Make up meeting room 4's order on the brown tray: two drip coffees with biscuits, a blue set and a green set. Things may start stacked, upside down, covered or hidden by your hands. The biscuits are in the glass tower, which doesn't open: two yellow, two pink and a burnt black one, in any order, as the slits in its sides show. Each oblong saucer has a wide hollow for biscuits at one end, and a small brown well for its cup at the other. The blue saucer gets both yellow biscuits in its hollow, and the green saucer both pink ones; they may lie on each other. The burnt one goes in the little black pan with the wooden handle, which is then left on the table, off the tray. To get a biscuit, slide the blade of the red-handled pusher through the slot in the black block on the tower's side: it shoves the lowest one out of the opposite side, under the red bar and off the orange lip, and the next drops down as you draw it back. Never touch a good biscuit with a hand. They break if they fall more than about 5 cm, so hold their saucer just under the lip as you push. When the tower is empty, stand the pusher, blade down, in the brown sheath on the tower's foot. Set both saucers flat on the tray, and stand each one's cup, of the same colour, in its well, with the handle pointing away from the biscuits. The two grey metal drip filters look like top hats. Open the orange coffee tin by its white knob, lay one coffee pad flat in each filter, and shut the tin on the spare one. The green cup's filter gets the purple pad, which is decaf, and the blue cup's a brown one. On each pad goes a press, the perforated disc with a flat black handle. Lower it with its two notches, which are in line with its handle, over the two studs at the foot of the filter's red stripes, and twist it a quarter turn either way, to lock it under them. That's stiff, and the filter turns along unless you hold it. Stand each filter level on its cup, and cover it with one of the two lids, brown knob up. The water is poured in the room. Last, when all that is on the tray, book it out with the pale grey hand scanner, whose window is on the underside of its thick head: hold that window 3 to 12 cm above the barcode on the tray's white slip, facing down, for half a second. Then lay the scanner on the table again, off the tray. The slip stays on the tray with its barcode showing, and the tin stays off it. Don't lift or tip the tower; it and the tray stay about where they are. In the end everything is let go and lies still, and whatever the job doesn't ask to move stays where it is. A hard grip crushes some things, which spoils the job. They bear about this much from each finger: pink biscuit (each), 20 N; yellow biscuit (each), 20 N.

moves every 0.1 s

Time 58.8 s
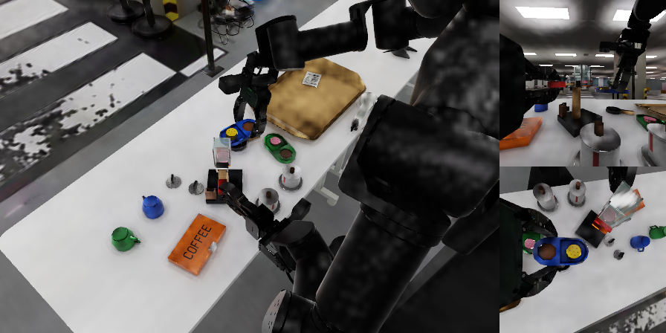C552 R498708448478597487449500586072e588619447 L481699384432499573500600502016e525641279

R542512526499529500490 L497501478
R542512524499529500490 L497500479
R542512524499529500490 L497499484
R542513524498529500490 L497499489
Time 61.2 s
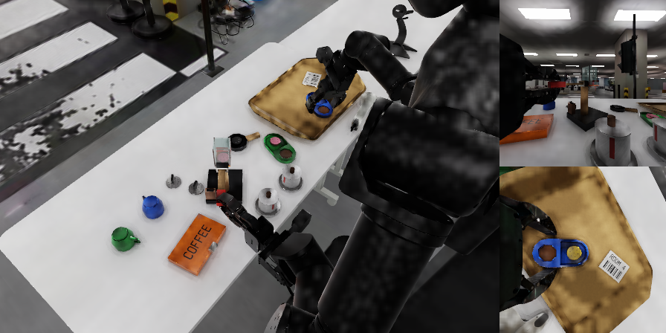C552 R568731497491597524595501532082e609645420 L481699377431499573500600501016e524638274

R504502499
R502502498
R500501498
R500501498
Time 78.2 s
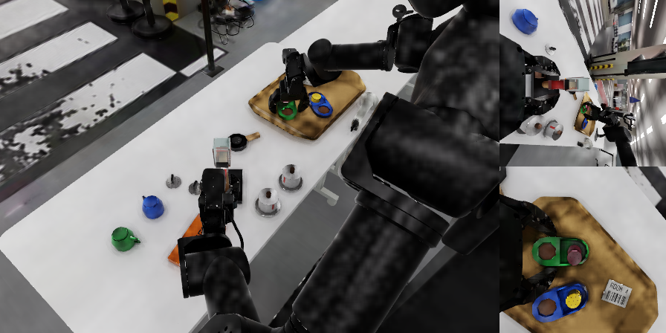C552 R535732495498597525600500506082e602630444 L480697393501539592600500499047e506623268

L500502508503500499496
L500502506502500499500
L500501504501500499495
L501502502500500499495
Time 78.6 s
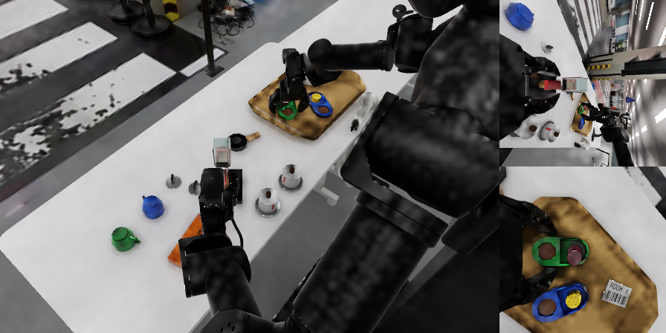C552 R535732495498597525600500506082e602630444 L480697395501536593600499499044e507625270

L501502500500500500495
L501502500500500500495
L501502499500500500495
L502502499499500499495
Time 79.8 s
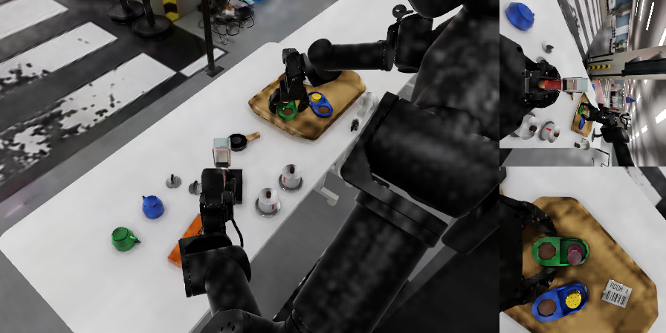C552 R535732495498597525600500506082e602630444 L480697395501537593600499499027e507626270

L501500500500500500495
L500500500500500500495
L500500500500500500495
L500500500500500500495
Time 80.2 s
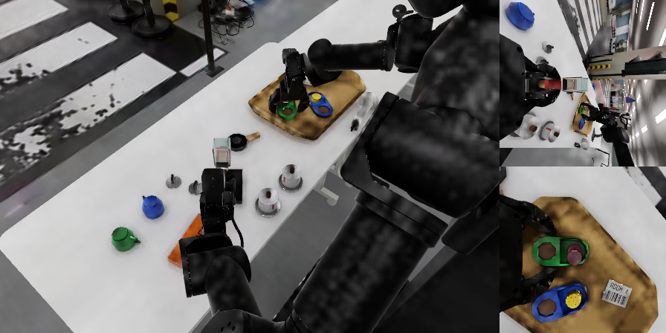C552 R535732495498597525600500506082e602630444 L480697395501537593600499499024e507626270

L500500500500500500495
L500500500500500500509
hold
hold
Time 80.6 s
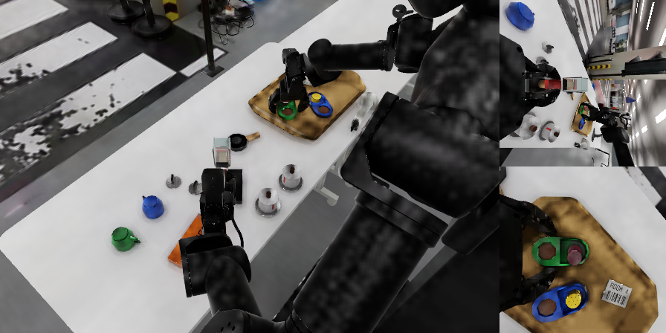C552 R535732495498597525600500506082e602630444 L480697395501537593600499499024e507625270

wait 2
L500500499499500500500
L500500498498500500500
L499500496496501500500
L499500494494501501500
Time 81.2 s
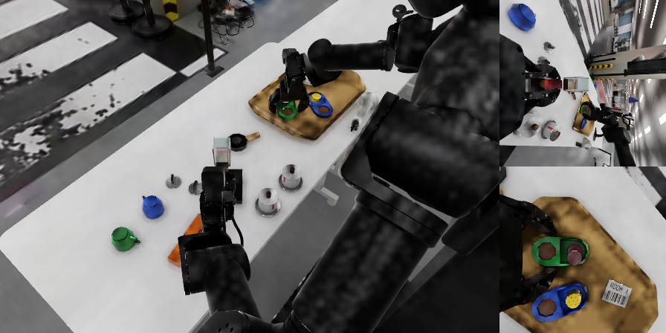C552 R535732495498597525600500506082e602630444 L481697394502540592600499499024e506624269

L498500489495501501500
L499500485496500500500
L500501482
L500500481
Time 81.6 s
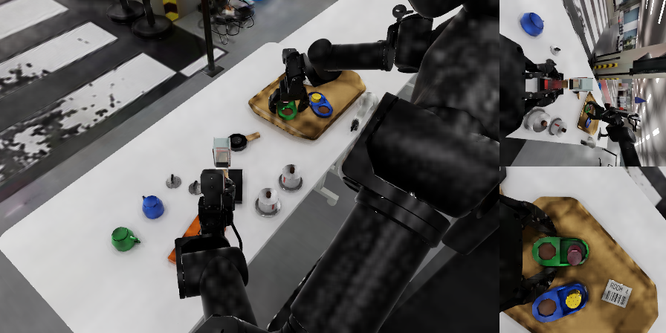C552 R535732495498597525600500506082e602630444 L481698388502545590600499498024e504619265

L499500480
L499500479
L499500481
L498500482
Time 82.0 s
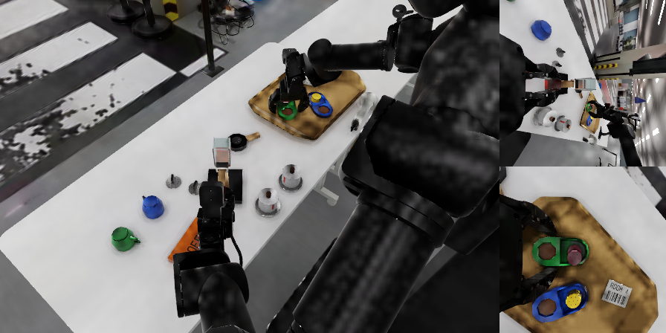C552 R535732495498597525600500506082e602630444 L481698380502544590600499498024e504615261

L498500487
L499501490
L499500496
L498500498
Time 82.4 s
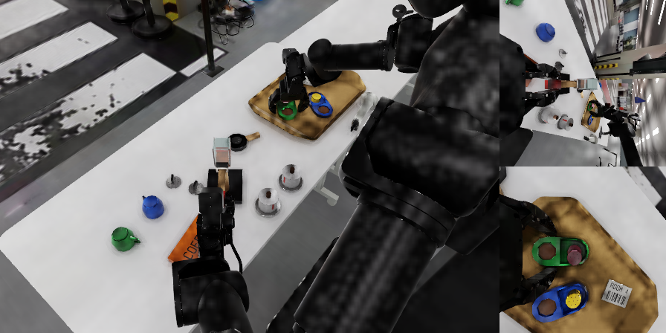C552 R535732495498597525600500506082e602630444 L481698377502545589600499498024e505614260

hold
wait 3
L499500497500500500490
L499500495
L499500491
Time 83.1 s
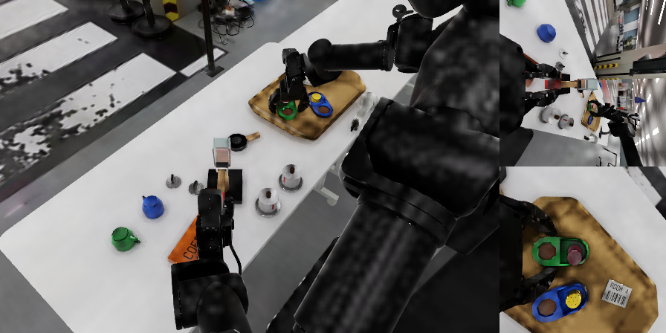C552 R535732495498597525600500506082e602630444 L480698376502545590600499498024e505613259

L500500487
L502502486501496496490
L505503486501493493490
L511505490501487487490
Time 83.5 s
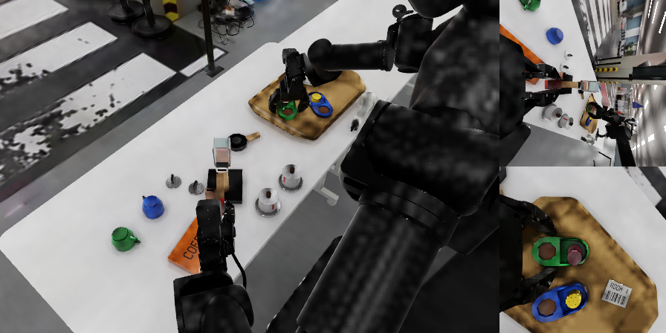C552 R535732495498597525600500506082e602630444 L480698371498543590599491507023e506611257

L514505496502483482490
L521504502503480477490
L522504506503477474490
L522501510503476474490
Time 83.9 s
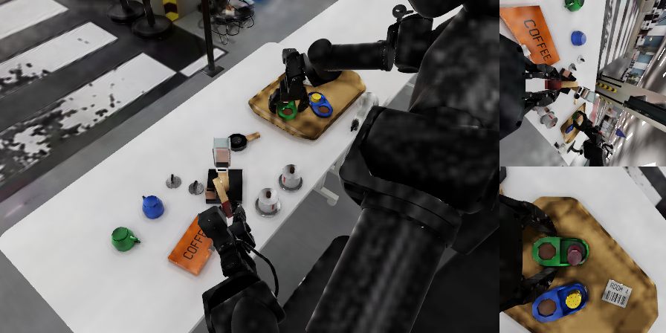C552 R535732495498597525600500506082e602630444 L486700371483544588584460536023e510613255

L520498512504476474490
L518494514504476474490
L516493515504476474490
L512490517504476475490
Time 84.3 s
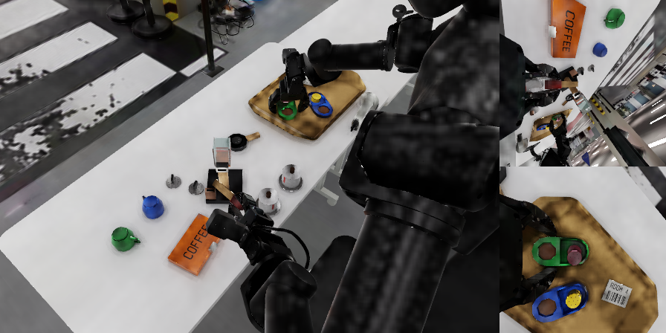C552 R535732495498597525600500506082e602630444 L491700375470548582551435557023e516617254

L509489518504475475490
L505487519505475475490
L503487520505475474490
L498486519504475475490
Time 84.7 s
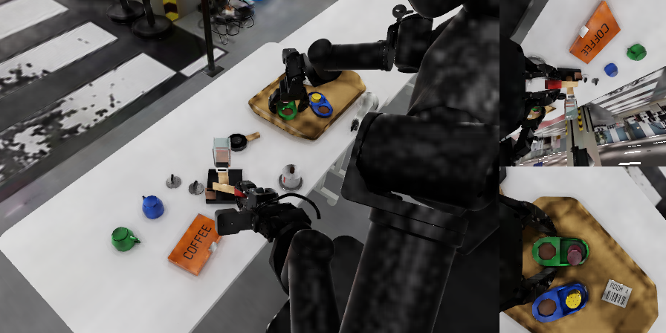C552 R535732495498597525600500506082e602630444 L493697381461560570493423563023e527628259

L495484520505475475490
L490483520505475475490e530531529
L486484520505475476490e529532537
L481484518505474476490
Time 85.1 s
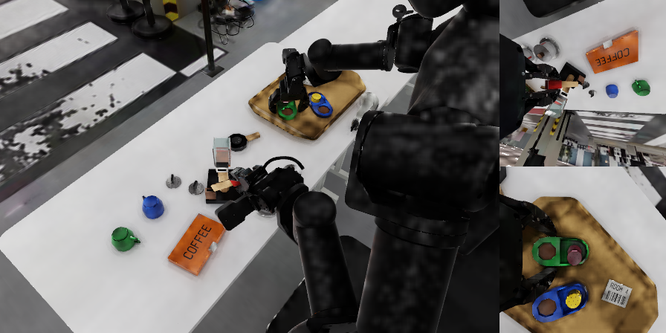C552 R535732495498597525600500506082e602630444 L490694387462572558444432548023e538640271

L480486517505474475490
L477486516505474476490
L475489515504474476490
L476491512504478479490
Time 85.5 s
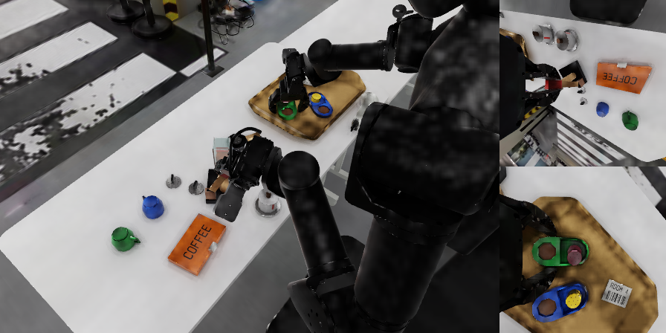C552 R535732495498597525600500506082e602630444 L483691392471582549411458519023e541648291

L477492511504481482490
L483496506502486487490e478500526
L487496505501491492490e475498514
L493496503500497498490
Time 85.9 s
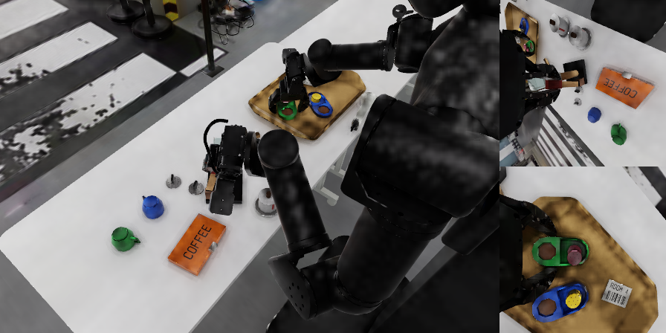C552 R535732495498597525600500506082e602630444 L477689394477585546404473501023e535649302

L498497503
hold
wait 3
L501502501501500500490
L501504500502501500490
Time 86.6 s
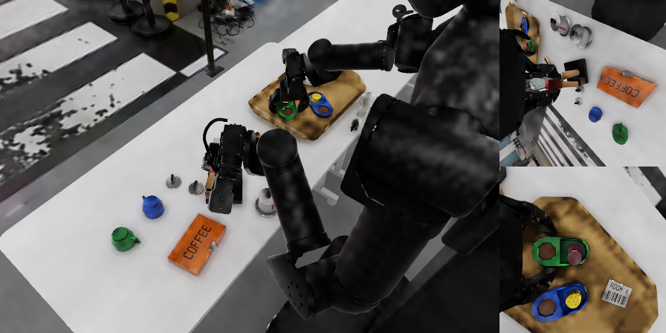C552 R535732495498597525600500506082e602630444 L477689395476585547404473501023e534649302

L501506498503501500490
L500506498e500499488
L501506498e496498490
L500504499
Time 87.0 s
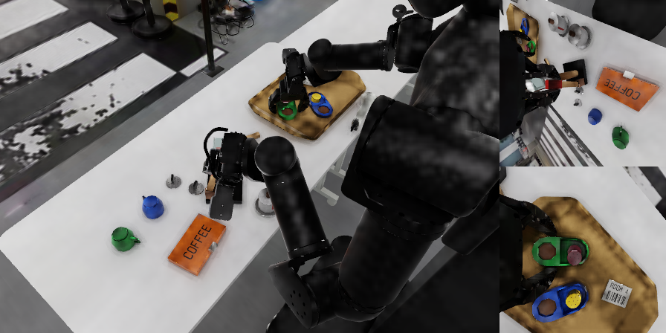C552 R535732495498597525600500506082e602630444 L477692394477584549404473501023e535649298

L503503501
L506504500
L504505500501500498490e495498495
L500504500501500496490e488497496
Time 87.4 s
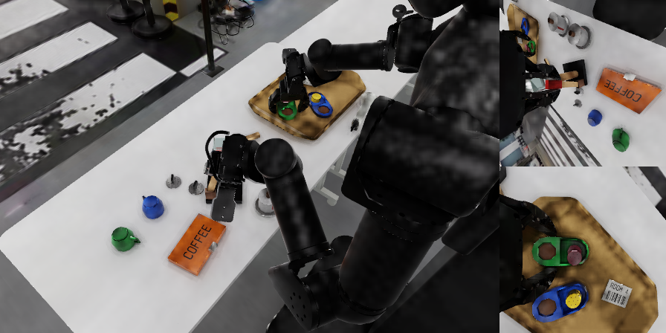C552 R535732495498597525600500506082e602630444 L477693394477583550404473501024e534648298

L495503500500500493490
L493502501500500491490
L492502500500500490490
L491502500499500489490
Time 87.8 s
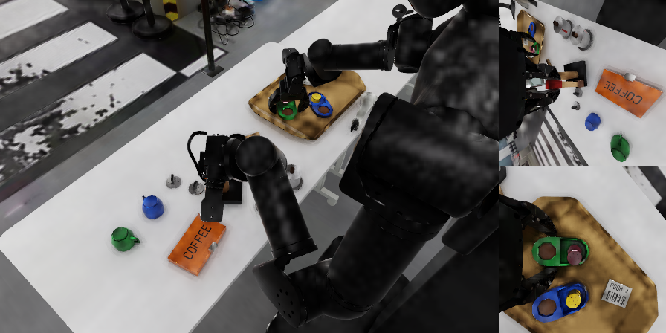C552 R535732495498597525600500506082e602630444 L475694394488586550401485501024e528647299

L491503500499500490490
L492503500500500492490
L493504500500500493490
L493503500500500492490e482494502
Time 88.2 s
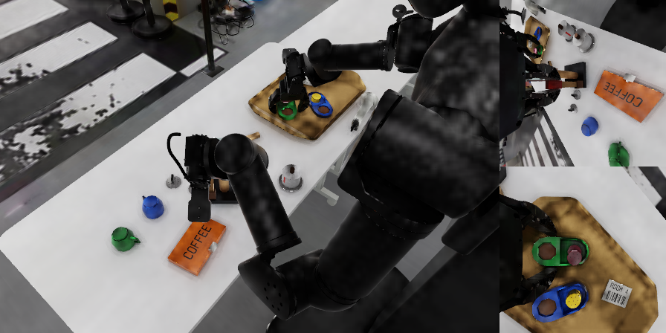C552 R535732495498597525600500506082e602630444 L472695394498586550400497501023e523646302

L495502500500500495490e486495500
L497500500
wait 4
L501502500
L501504500
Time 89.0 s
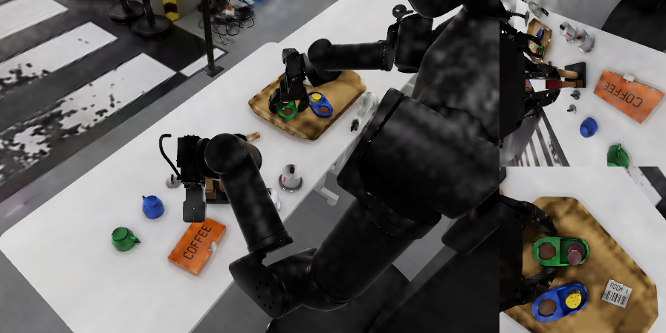C552 R535732495498597525600500506082e602630444 L471696394500587550400500501024e520645302

L501508500
L500512499
L500510499
L501508499
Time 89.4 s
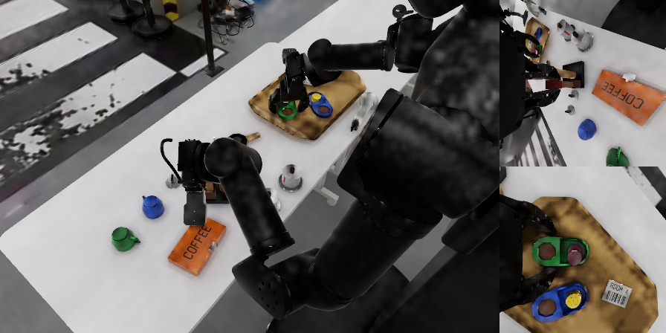C552 R535732495498597525600500506082e602630444 L471699394500587550400499502024e521645302

L500504499500499500518
L500502499500499500518
L500501499500499500515e496498497
L500501499500500500506e496498497
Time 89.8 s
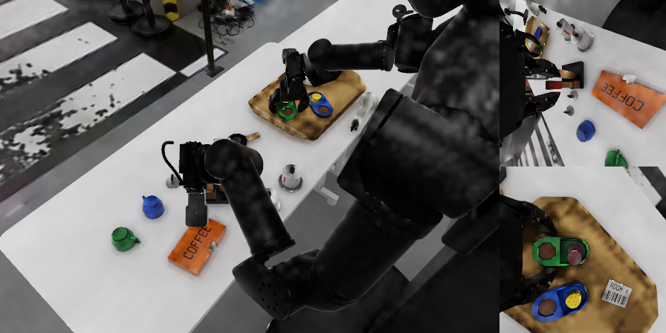C552 R535732495498597525600500506082e602630444 L471700394500586550400500500039e521645302

L499497499
L499494501
L500489501
L500485500
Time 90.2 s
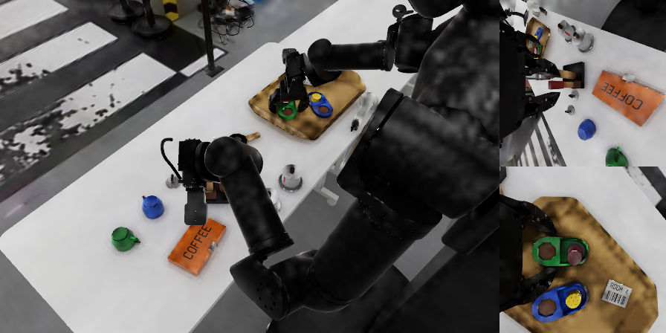C552 R535732495498597525600500506082e602630444 L471697394500587550400500501040e519644301

L495482499498505503500
L491482499496509506500
L481488497492518512511
L477495497489526515511
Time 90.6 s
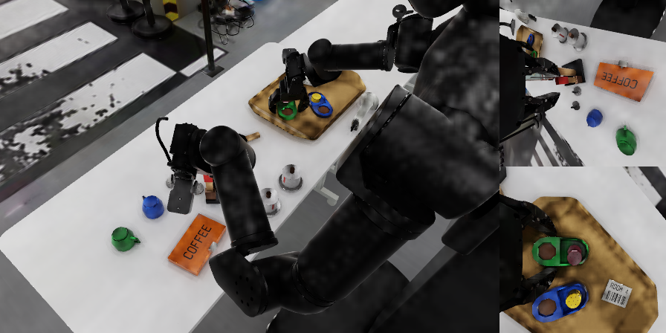C552 R535732495498597525600500506082e602630444 L467692393499590543403489521045e510639300

L469506493486532519517
L468513493484535521512e460469495
L468520491483536522516e466471498
L469521493483537522511
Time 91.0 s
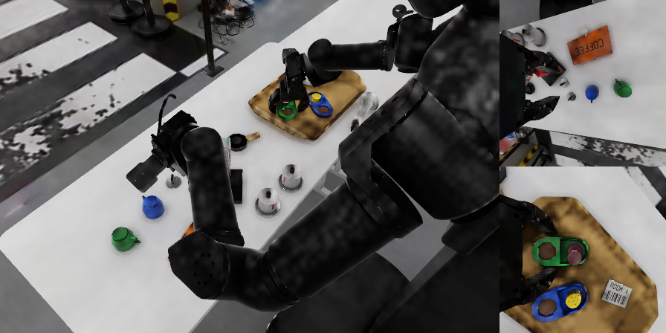C552 R535732495498597525600500506082e602630444 L454697391488596525433473569062e496628299

L472524492483536521514
L471525492483536521509
L472526492483536521510
L472525492484536521506
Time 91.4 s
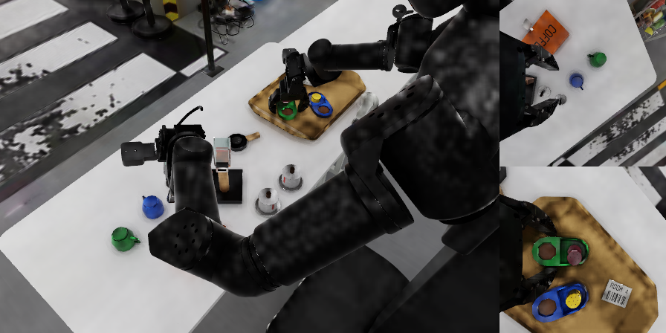C552 R535732495498597525600500506082e602630444 L442706390467593514487481597075e489622302

L475522492485532518505
L477519491487527516500
L484513495491519511500
L492510496494512506500
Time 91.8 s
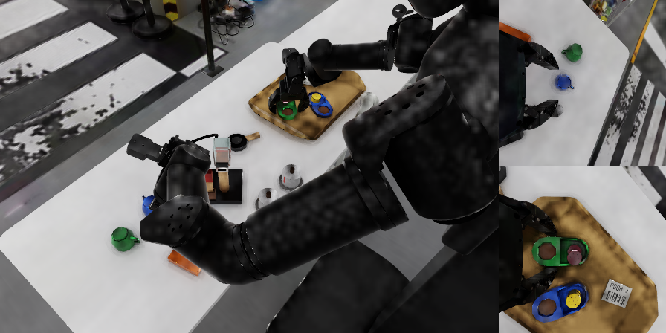C552 R535732495498597525600500506082e602630444 L434713387453587513524498597078e487619305

L496504499498506503500
L499502499
hold
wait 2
L496503500500498499500
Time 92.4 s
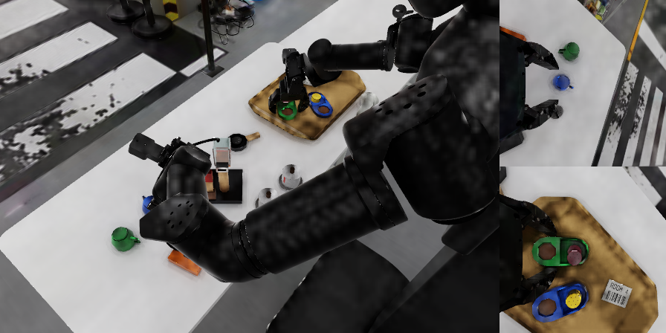C552 R535732495498597525600500506082e602630444 L434714387452587514527500596078e487619306

L491505500
L487510501500497500500
L485514500500496500500
L487518499500496499500
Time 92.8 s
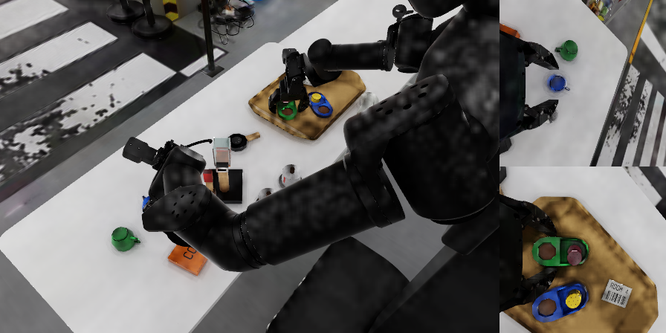C552 R535732495498597525600500506082e602630444 L429718388452587512523500597078e487620311

L488519499
L494517498
L498515498
L500511499
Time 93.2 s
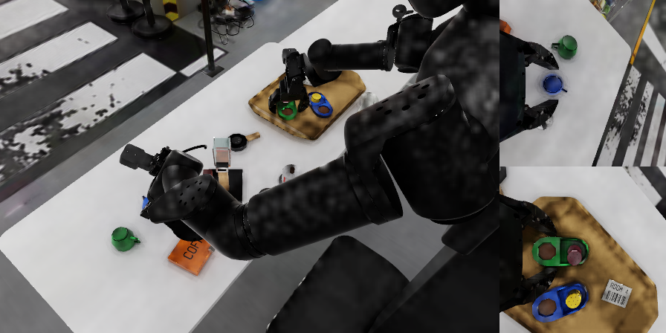C552 R535732495498597525600500506082e602630444 L426724388452587511522499598078e489621316

L501509499
L501506499500499500460
L502504498500499500460
L502503499500500499460
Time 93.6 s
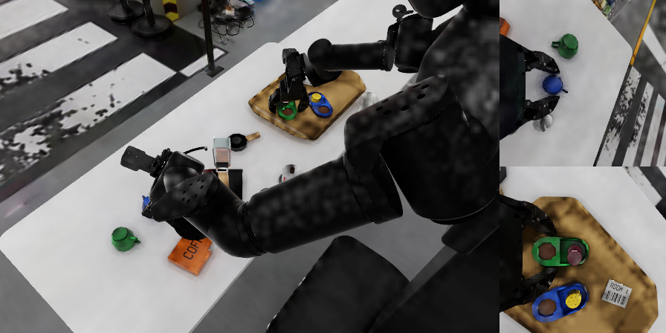C552 R535732495498597525600500506082e602630444 L426725388451587511521500598059e490622317

L502502499500500499460
L502502499500500500460
L502502499500500500460
L502502499
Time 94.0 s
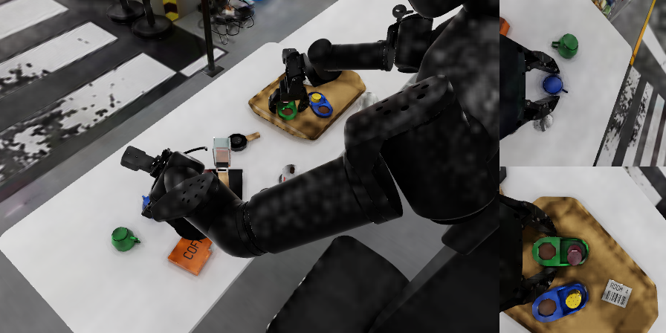C552 R535732495498597525600500506082e603630444 L426725388451587511521499598060e490622317

L502502499
L502502499
L502502499
L502502499
L502502499
L502502499
L501502499
L502502499
L502502499
L502502499
R500498500 L502500499
R500496500 L501499499
R501492501 L501495499
R503490501 L500491500
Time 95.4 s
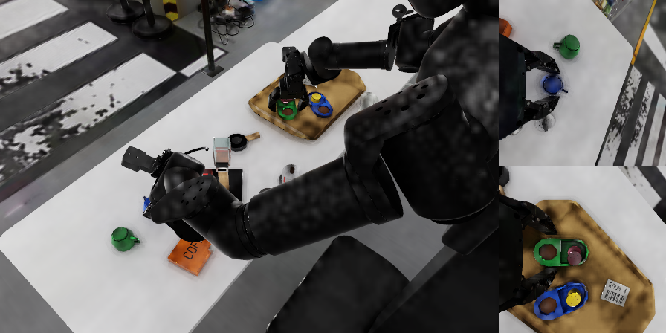C552 R535730495498597525600500506082e605630444 L427725387452587511522500598060e489622315

R501485494499498504500 L500485501502501500490
R499481486497495508500 L501480503503501500490
R499476472494491515500 L508472502506503499490
R497471461492488521500 L517467504510505498490
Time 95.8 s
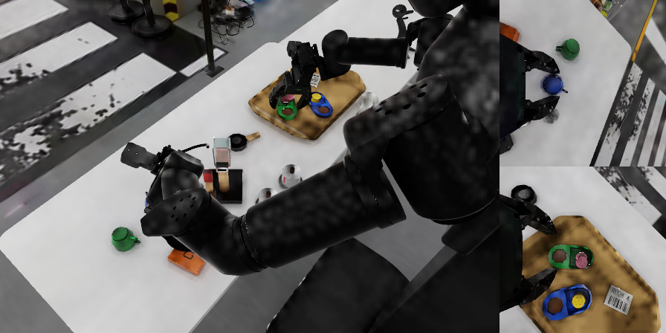C552 R533720487480596518597518514082e619630445 L431717387454587517525494597060e487619306

R498468449490485526500 L525460503515508497490
R497465442489483530500 L534455504518510497490
R499465440488482530500 L539454502519511497490
R500466440488482529500 L543455503519512496490
